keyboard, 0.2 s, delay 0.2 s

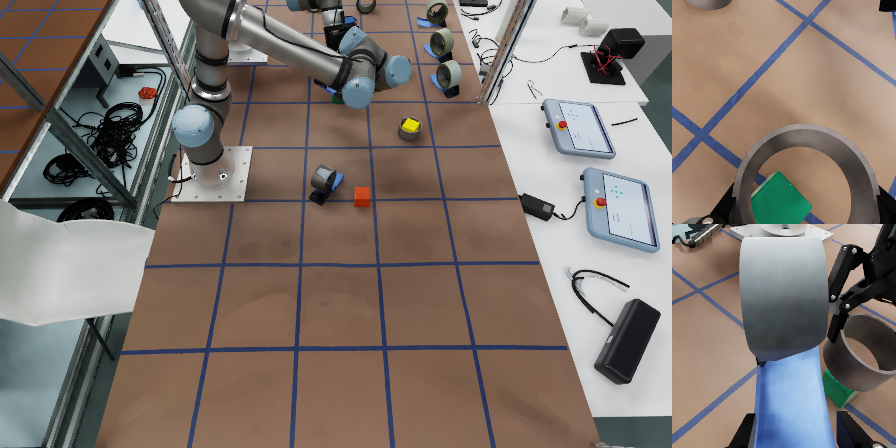R 16 814 1009, -47 67 58, 72 -9 68, 54. L 8 870 1156, 12 85 -51, -79 -22 -57, 80. Camera 989, -1 86 50, 100 1 0

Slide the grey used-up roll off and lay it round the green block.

R> x40 L> w1 e1 l1 x40
